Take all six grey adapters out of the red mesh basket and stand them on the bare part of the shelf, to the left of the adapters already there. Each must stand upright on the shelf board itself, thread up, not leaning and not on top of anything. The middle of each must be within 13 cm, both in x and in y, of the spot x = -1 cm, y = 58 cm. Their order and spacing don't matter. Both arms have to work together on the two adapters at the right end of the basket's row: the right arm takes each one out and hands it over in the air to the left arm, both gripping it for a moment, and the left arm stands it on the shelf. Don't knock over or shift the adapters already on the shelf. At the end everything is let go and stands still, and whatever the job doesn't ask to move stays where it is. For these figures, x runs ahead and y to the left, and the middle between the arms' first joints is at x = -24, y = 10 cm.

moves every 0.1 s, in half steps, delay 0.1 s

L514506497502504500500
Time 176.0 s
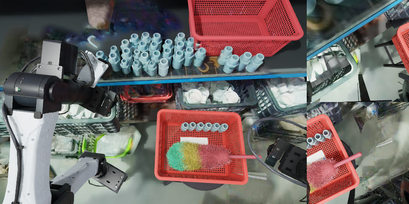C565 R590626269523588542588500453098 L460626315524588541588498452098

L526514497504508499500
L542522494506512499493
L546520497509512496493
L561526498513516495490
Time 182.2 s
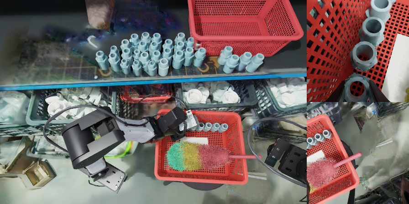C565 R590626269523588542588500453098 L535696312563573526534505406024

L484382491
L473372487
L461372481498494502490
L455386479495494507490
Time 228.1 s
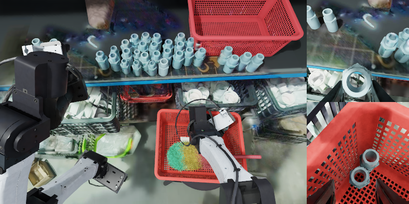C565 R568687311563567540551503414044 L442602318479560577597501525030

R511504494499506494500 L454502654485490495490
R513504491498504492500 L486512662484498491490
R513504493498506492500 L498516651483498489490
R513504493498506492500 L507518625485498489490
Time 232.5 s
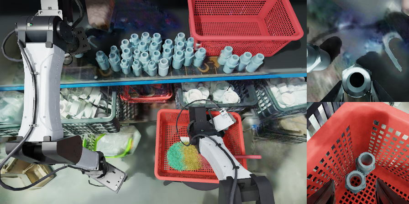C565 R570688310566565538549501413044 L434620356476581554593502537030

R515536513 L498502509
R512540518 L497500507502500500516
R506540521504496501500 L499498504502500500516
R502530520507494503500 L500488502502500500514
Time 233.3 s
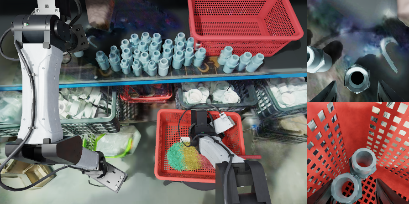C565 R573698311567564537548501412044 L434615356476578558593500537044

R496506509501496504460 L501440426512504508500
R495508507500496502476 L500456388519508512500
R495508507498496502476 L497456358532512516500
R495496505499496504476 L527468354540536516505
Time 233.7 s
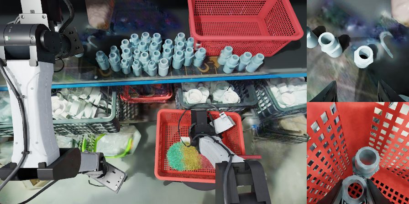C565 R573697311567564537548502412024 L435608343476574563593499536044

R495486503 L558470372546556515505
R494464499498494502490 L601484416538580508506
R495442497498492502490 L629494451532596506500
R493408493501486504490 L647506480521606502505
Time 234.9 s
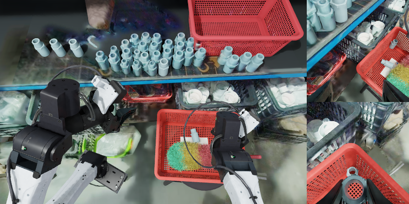C565 R573658300551564557574501433024 L484623305572551548558495419054

R424422477494384499490 L620544410523596471500
R416426480496380501490 L613534432521576471500
R410424480502378502490 L605522452519556474500
R403424477506376501490 L590504480518532476500
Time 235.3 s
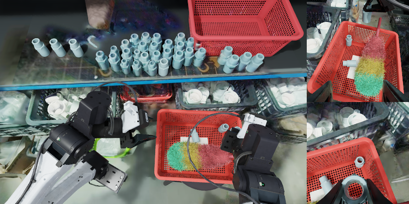C565 R568648293517570570597498477024 L503639289590542506510494401054

R398426472509376502490 L583498497514518479500
R394428469509374504490 L566492511513506483500
R393434467509376506490 L550488516511498485500
R387446464509376506490 L532490516510496488500
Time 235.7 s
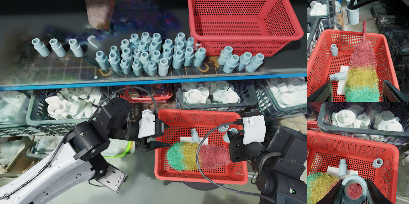C565 R561641290485571568598499522024 L512642287592538498500496400054

R384450460510380508490 L519498512508496490500
R378460464512386510490 L510500510507496493500
R377466468513394512490 L509496506505498493500
R369482480513410514490 L509488504505500493500
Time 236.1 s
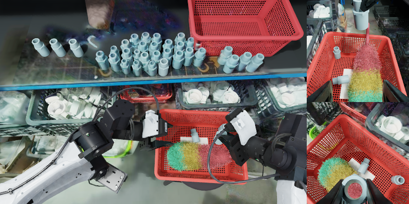C565 R549638287453573549574502568024 L515644288593537500501498400054

R374492493513426514490 L509488504505500493500
R393496506513450514490 L507488505503500495500
R413500516513466516490 L507490503
R438498519511482516490 L507490503
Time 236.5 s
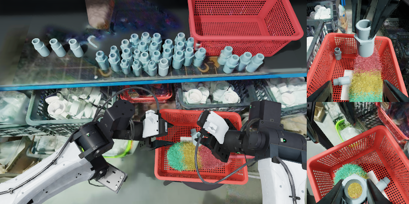C565 R531641287438573529544502590024 L515643289593536501502498400054

R451496520509488516490 L507490503
R464488515509494514490 L507490503
R471482510509494514490 L507490503503502495500
R476480505507496515490 L507488503503502495500
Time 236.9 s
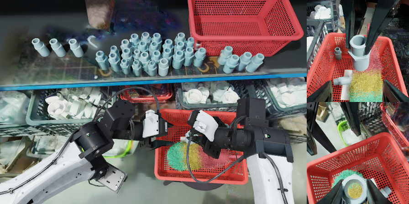C565 R528644289437573528542501591024 L515643289593536501502498400054

R476478503507494515490 L506488501503502495500
R478478500505494515490 L506488501503502495500
R477478499505494515490 L506488501503502495500
R477478499505494515490 L506488501503502495500
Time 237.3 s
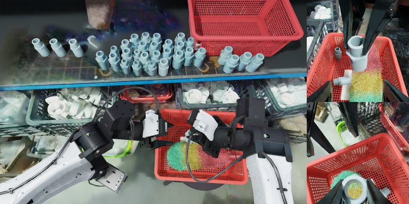C565 R528644289437572529542501591024 L515643289593536501502498400054

R477478499505494515490 L506488501503502495500
R477478499505494515490 L506488501503502495500
R477478499505494515490 L506488501503502495500
R477480499505494513490 L506488501503502495500
R482482500504496511490 L506488501503502495500
R487486498504496507490 L506490501503502495500
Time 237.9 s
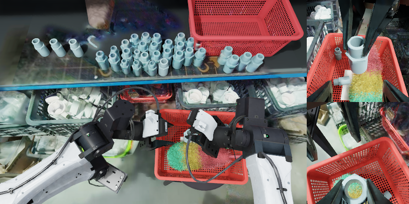C565 R527643289435570528541501591024 L515643289593535501502498400054

R492488500503498505490 L504490501
R492490500503498505490 L502492500
R494490499 L502494498
R494490499 L502494498
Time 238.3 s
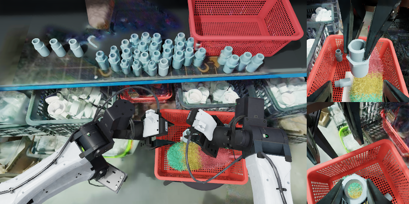C565 R526642289434569528541501591024 L515642289594535501502499400054

R494490499 L502494498
R494490499 L502496498
R494490499 L502494498
R494490499 L502494498
R494492499 L502496498
R496492499 L502496498
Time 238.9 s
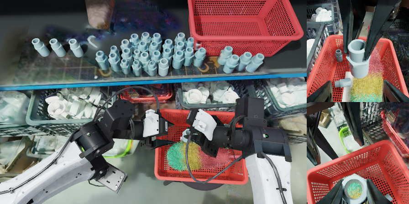C565 R526642289433569528540502591024 L515642289594534501502499400054

R496494499 L502496498
R498494498 L502496498
R498494498 L502496498
R498494498 L502496498
R498496498 L502496498
R498494498
R498494498
R498496498
R498494498
R498496498
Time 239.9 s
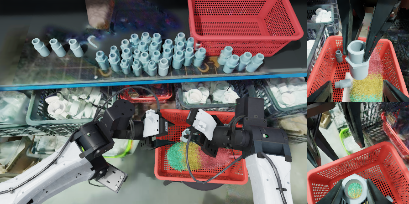C565 R526642289432568528540502592024 L516642289594534501501500400054

R498496498
R498496498 L506502501
R500498500 L514508499
L525516501
L533524503
L538534508500494500500
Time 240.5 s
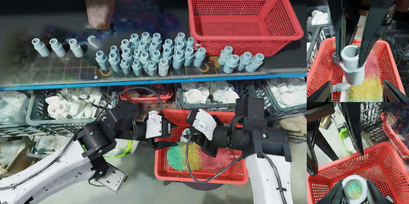C565 R526641289432568529540502592024 L518642287594533498498499400054

L541536512500492500500
L540530516502490500500
L539522519502490500500
L530512516504490497500
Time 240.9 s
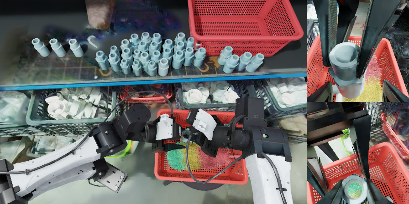C565 R525641289432568529540502592024 L525649287593536496497497400054

L524510516504490497500
L511508514504490497500
L505508513502492500500
L498510513500492502460
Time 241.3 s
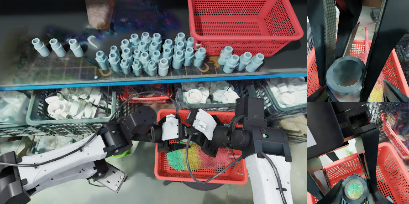C565 R525641289432567529540502592024 L529649288594534498498498400054

L498510511500494502460
L498510509500494502463
L497510505500496502468
L497510505500496502468
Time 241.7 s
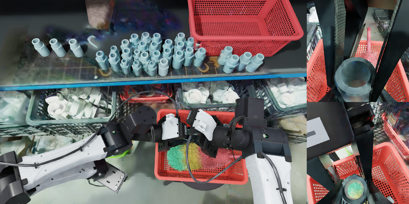C565 R525641289432567528540502592024 L529649288594534499500498400033

L497510505500496502468
L497510505
L497510505
L497510505
L499510504
R500498500500502498520 L498510502
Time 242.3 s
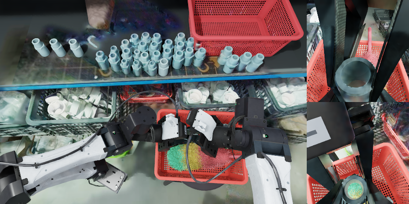C565 R525641289432567528539501592024 L529649289594533500501499400032

R500498500498502498520 L496508503
R509496496498502500517 L496508503
R520496490496504499500 L498504502
R540494484496510501500 L488500502
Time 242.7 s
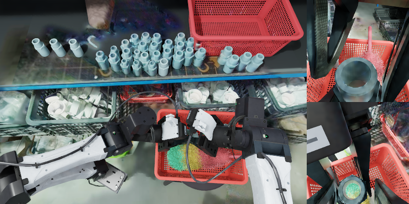C565 R526641290432567529540500592042 L529650289594534500501499400032

R555490479496518501500 L476498505
R565492479496532501500 L456490505500496502490
R566498482495542503500 L440486506499496504490
R564512491493558506500 L423476512499490506490
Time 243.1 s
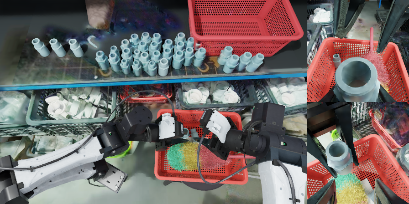C565 R535640289436567539551498586042 L526648290595532503503499400032

R566520505491570506500 L411470514496486511490
R571526520493584504500 L403452526495476515490
R578526533495596503500 L399432533495468517490
R582528542496604503500 L393420546494456520490
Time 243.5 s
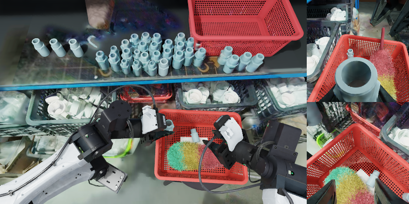C565 R545643287453566559579501562042 L510637297592533519520500402032

R586528550498612502500 L390422551488448523490
R587528556500616502500 L380432553484438524490
R589530557502618502500 L374444554482432524490
R597538558506622501500 L363466550478428523490
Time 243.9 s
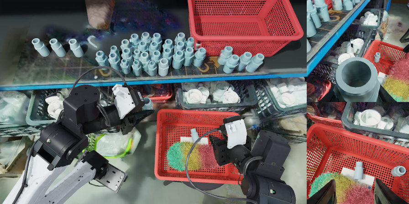C565 R552649291481568571597503524042 L495620306583535544546502411032

R603544556508624498500 L358474545478426521490
R608562558509626496500 L354484534477428517490
R610576559511626494500 L354486526478430513490
R607586554513614493500 L355490517481432508490
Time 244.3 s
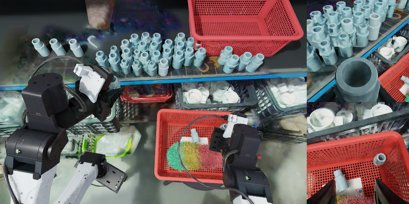C565 R561660298517571568596503473042 L471612316552543573581501441032

R600588549516602491500 L364492512482438504490
R584576542520582490500 L369492508486442501490
R569566539520564488500 L372490512489444498490
R553548532518548488500 L368492523493442497490
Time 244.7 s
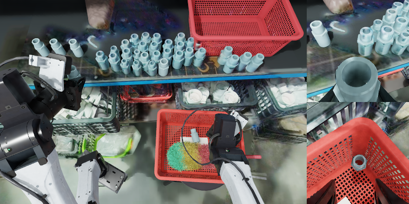C565 R572679305545572553576500435042 L444609320515550586598501482032

R544538528516536489500 L364492532497438496490
R535526521514528489500 L357496550504438501490
R532520516512522489500 L348494564511434504490
R526508507508518490500 L363508579518444507490
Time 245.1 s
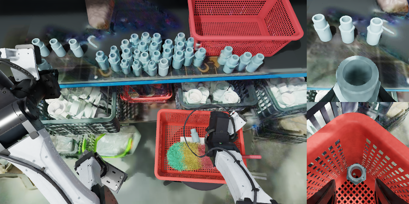C565 R576687309553569550567502426042 L424610326490552585599499513031

R523502501506514491500 L381520588524454509470
R520500496502514489500 L409524582527466511470
R519502494500512490500 L425516574531474514470
R521504492498512490500 L445500552532482516490
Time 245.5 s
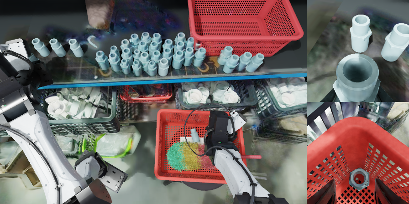C565 R577687310554567551566504425042 L407621339472550582594498533030

R519504492498512490500 L461502537530488516490
R519504494498512490500 L474502524523492514490
R519504492498512490500 L484500513518496511490
R519504494498510492500 L489488506516496509490
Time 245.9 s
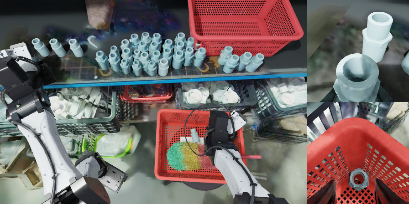C565 R577687310554567551565504424042 L403627344466542585593499537030

R517504494498510492500 L492490502512498508490
R517504494498510492500 L494494499507498505490
R515504495498510492500 L496496499505498503490
R517504494498510492500 L498496498
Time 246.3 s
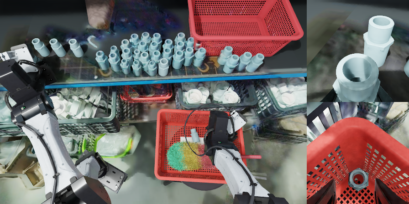C565 R577687310554567551565504424042 L402627345465537586593499538030

R517504494498510492500 L497496496
R517504494498510492500 L497496495
R515504495498510492500 L497496495
R515504495498510492500 L497496495
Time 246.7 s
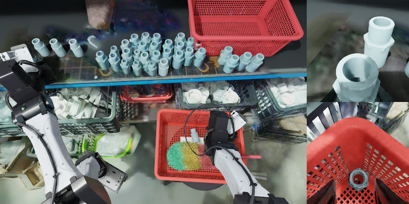C565 R577687310555567551565504424042 L402627345465536587593499538030

R513502495500508492500 L499496496
R513498495500508492500 L499496496
R513500495500508492500 L500496498
R513500495498508492500 L498496498
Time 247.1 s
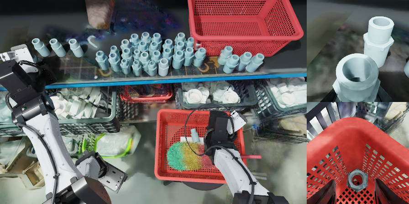C565 R578687310556566550564504424042 L402627345465536587593499538030

R513500495499508494500
R513502495499508494500 L498498498
R513502495499508494500
R513502495499506494500
R511502496499506494500
R511502496499506494500 L500496498
R509502496499506494500 L500496498
R511502496499506494500
R511502496499506494500
R511502496499506494500
R511502496499506494500
R511502496499506494500
R509502496499506494500
R507500496499504496500
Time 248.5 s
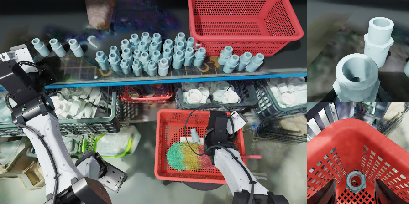C565 R578687310557566549563503423042 L402627345465535587592499538030

R504498497
R504498499
hold
R505506503 L500506500
R506514507 L500512500
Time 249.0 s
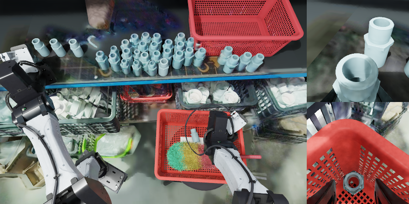C565 R579688309558565549563502422042 L402627345465535587592499538030

R508528511 L500510500
R511536514 L500508500
R511538512 L498506500498500500522
R508538511 L500506502498500500522
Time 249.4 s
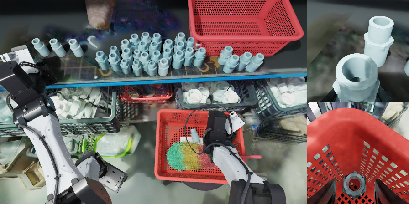C565 R580693311558566548562501422042 L402627345464534587592500538030

R504530509 L501496496498500500520
R502524508 L504486489
R503512505 L512468477
R503506504 L520452467496502499500
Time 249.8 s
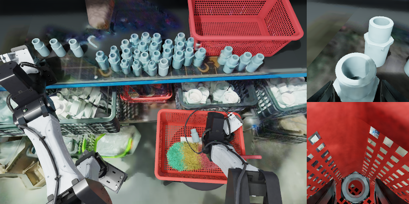C565 R580698312559565548562502422042 L402627344464534587592500538050

R502502502500500498460 L536432454493502497500
R502504500500500498460 L548428445489504496500
R502504500500498498472 L574436434480506492500
R502504498498498498472 L595450427471508488500
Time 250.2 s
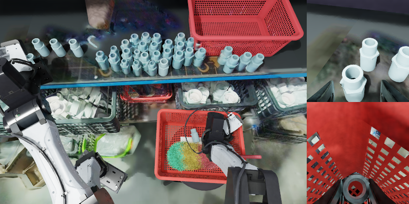C565 R580698312559565549562503421028 L407613338464532588592500538050

R501492496498498498473 L621474424462518485500
R501482494 L632494418456522484500
R500458490 L642522418456538486500
R499434486498494498490 L645538421460550492500
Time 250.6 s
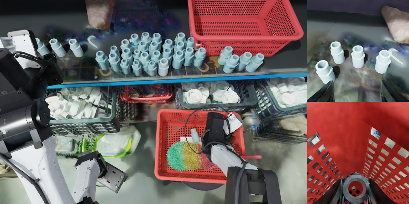C565 R580697312559565548562502422028 L428599329479539590597501523050

R498402482498488498490 L640552427467564497500
R498384480498484498490 L640552435476576501500
R496368472496472499490 L632552447486582503505
R493358467494462499490 L635552452492592502505
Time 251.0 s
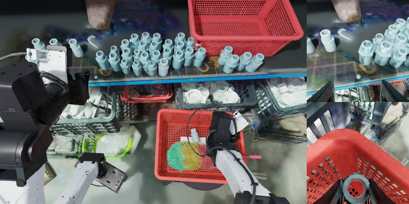C565 R581684309558563551564503424028 L452602319512547587599500486051

R479350457489440498490 L637556452496598501500
R463350450487422497490 L641548451504602499500
R441374449487404497490 L641548441509606494500
R422400449485394497490 L635546432514608489500
